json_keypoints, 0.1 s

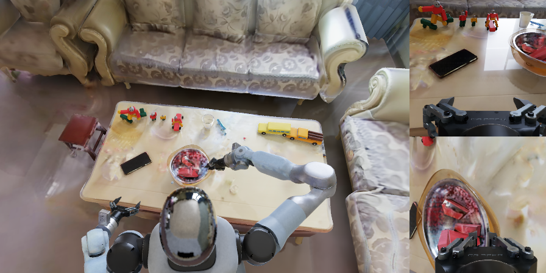R 467 -71 78, 17 58 -79, -22 -76 -61, 18. L 287 322 120, 76 -23 -60, -26 -96 4, 103. Camera -102 -27 1331, 53 -3 -85, -3 -100 1
{"right": {"points": [446.3, -141.2, 173.6, 470.8, -56.6, 89.9, 462.3, -85.5, 66.8]}, "left": {"points": [195.2, 350.4, 192.7, 270.5, 262.9, 122.9, 302.7, 382.0, 117.5]}}

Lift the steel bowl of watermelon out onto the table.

{"right": {"points": [447.1, -139.2, 168.0, 471.3, -55.0, 83.8, 462.6, -84.3, 60.8]}}
